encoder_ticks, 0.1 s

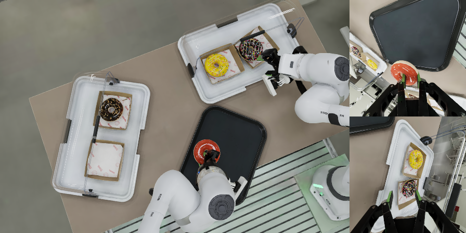R joints 54 -19 -45 -155 -5 173 -97, 512 -284 107, 48 27 -83, 79 27 55, 67. L joints -53 -30 -4 -158 27 146 60, 271 63 117, 40 -12 -91, -63 69 -37, 36. Camera 221 197 1299, 19 -8 -98, -38 -93 0
2664,1828,1535,287,1996,4021,942,67,1440,1710,2007,252,2352,3708,2727,36

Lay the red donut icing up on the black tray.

2682,1822,1510,291,1989,4013,904,67,1428,1733,2003,268,2347,3720,2737,0
